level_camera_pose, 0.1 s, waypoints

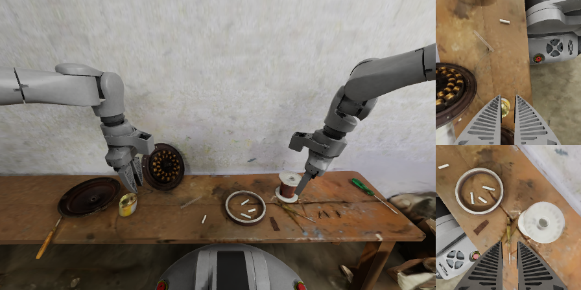R 289 468 472, -13 99 10, 61 0 79, 29. L -289 426 452, 0 100 0, -12 0 -99, 27. Base. Camera 595, -1 51 86, 100 2 0
R572617368487599510561500579029 L428606363500600500488500401027 B500500500

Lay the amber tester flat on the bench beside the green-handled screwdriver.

R572623369488599510561499580030 L428607363500600499489499401028
